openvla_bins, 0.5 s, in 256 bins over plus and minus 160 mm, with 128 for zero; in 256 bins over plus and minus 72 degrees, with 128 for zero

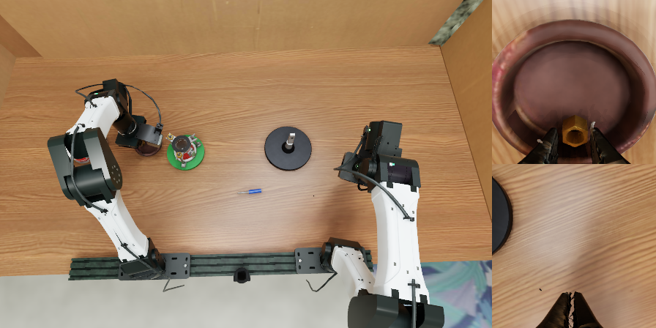R 286 16 764, 10 1 99, 95 29 -10, 0. L -351 -75 963, 1 32 95, -16 93 -32, 24. Camera 907, -1 -32 -95

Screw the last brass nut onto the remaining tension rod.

128 128 128 128 128 128 0 131 118 117 131 128 129 0
